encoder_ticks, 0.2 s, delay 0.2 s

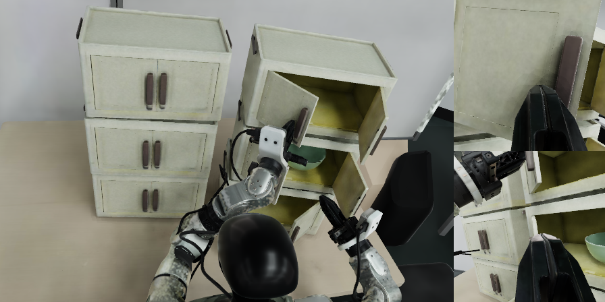R joints -6 -37 -69 -41 93 55 17, 230 -208 338, 80 48 37, 56 -81 -15, 0. L joints -96 -1 -21 6 -54 31 44, 339 -132 461, 77 -50 40, -60 -78 17, 0. Camera -283 169 929, 73 -20 -65, -13 -98 15
1981,1623,1257,1584,3106,2676,2243,0,952,2037,1810,2111,1430,2396,2544,0

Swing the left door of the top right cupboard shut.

1969,1503,1149,1732,3019,2587,2236,0,868,2010,1829,2396,1444,2336,2395,0
